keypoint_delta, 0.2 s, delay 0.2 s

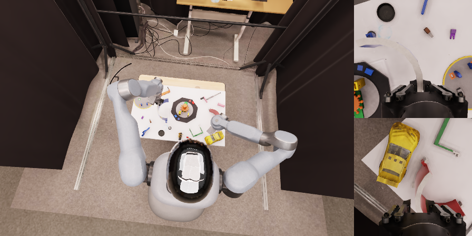R 333 1288 376, 24 94 24, -71 0 70, 30. L -127 1280 530, -1 100 0, -93 -1 38, 13. Camera 1400, 1 95 31, 100 -1 0

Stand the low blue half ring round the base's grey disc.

R500500500503500496497500503 L534479484512500489491499510
